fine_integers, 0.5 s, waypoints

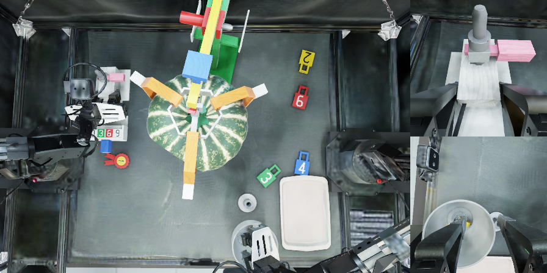R -209 -98 163, 7 41 -91, 98 16 15, 40. L 193 281 84, 75 -4 -66, 0 -100 7, 46. Camera 0 -2 853, 9 0 -100, 1 -100 0
-20863,-9754,16298,-18263,-22241,-5450,4041,19269,28095,8428,28043,486,12682,4600

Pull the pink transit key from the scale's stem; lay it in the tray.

-13769,2426,16829,-19332,-15106,-9178,4602,1451,21494,8232,28504,-635,14380,3446
